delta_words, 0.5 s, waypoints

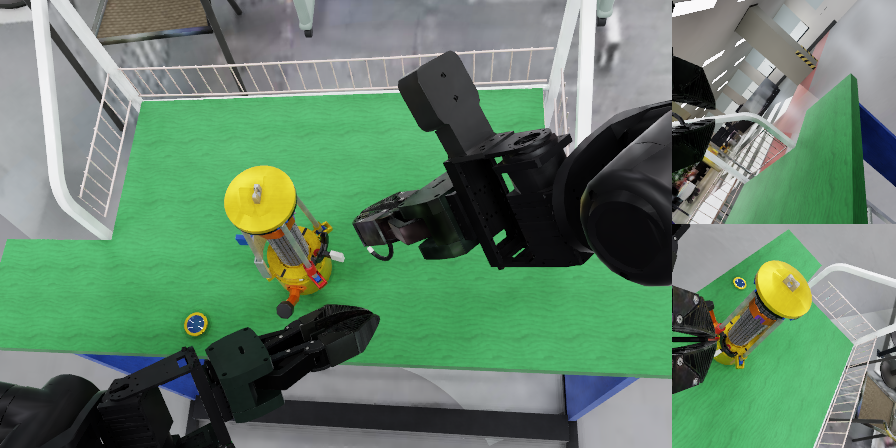R -71 631 276, -63 72 29, 69 34 64, 5. L -77 675 183, 85 26 45, -51 62 60, 11. Camera 874, -15 91 39, 99 16 0

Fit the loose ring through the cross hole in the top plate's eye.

R left 44 up 50 away 25 tipaway 6 ccw 18 tipright 10 close 5 L left 17 down 8 away 7 tipnear 15 ccw 9 tipright 13
